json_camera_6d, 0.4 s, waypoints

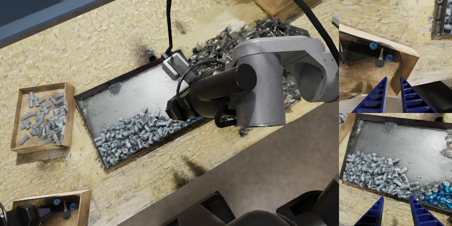R 11 -24 571, -46 2 89, 71 -59 38, 40. L -329 259 566, 16 9 98, 86 -51 -9, 22. Camera 757, 1 -29 -96
{"right": {"position": [0.011, -0.024, 0.571], "rotation": [-0.528, -0.809, -0.257, 0.712, -0.587, 0.384], "gripper": 0.040}, "left": {"position": [-0.329, 0.259, 0.566], "rotation": [-0.488, -0.858, 0.160, 0.857, -0.506, -0.094], "gripper": 0.022}}

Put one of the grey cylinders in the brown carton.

{"right": {"position": [0.111, -0.063, 0.592], "rotation": [-0.557, -0.802, -0.214, 0.699, -0.592, 0.402], "gripper": 0.040}, "left": {"position": [-0.329, 0.259, 0.566], "rotation": [-0.488, -0.858, 0.161, 0.858, -0.505, -0.093], "gripper": 0.023}}
